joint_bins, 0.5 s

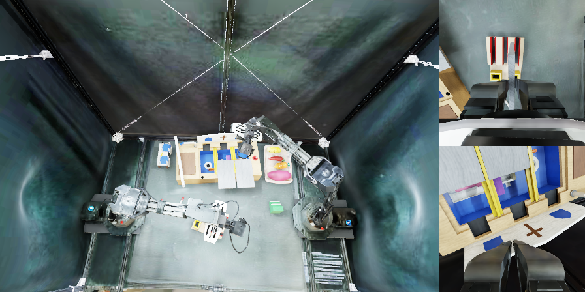R joints -46 17 -16 12 70 -127, 341 -78 207, 10 35 -93, 16 92 36, 0. L joints -9 20 -30 2 100 5, -63 32 234, 3 1 -100, -96 26 -3, 8. Camera -198 29 1249, 43 -2 -90, 2 -100 3

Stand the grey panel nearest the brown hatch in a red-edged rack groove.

128 128 128 128 128 128 0 128 127 144 126 113 129 0
